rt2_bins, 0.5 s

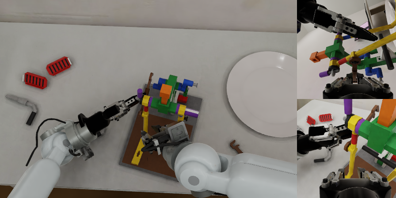R 457 28 131, 51 40 -77, 53 -84 -9, 33. L 535 48 194, 50 -82 28, 36 -10 -93, 12. Camera 113 -1 1092, 42 3 -91, 8 -100 0

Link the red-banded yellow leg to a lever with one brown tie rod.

0 119 121 135 128 128 128 156 130 128 125 130 144 128 255
